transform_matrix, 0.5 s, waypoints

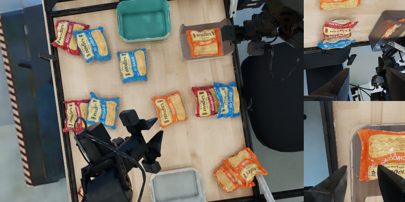R -318 -188 125, 12 -3 -99, 99 -3 12, 29. L 3 59 263, -62 -37 -69, 24 -93 28, 37. Camera 9 -2 799, 0 -2 -100, -99 15 0
right matrix: 0.033 0.992 0.119 -0.318 0.999 -0.030 -0.027 -0.188 -0.023 0.120 -0.993 0.125; gripper: 0.029
left matrix: 0.745 0.236 -0.624 0.003 -0.014 -0.929 -0.369 0.059 -0.667 0.283 -0.689 0.263; gripper: 0.037

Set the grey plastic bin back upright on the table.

right matrix: 0.032 0.993 0.111 -0.314 0.999 -0.030 -0.018 -0.186 -0.014 0.111 -0.994 0.134; gripper: 0.030
left matrix: 0.748 0.233 -0.621 0.002 -0.017 -0.929 -0.369 0.059 -0.663 0.286 -0.691 0.263; gripper: 0.039
